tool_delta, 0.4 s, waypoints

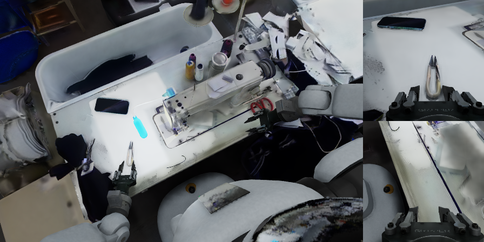R 277 945 269, -53 84 -5, -8 1 100, 36. L -227 1004 126, -2 59 81, 100 0 3, 41. Camera 1015, 0 95 30, 100 0 0

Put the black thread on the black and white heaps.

R545483527506501489494 L499499500500499500505
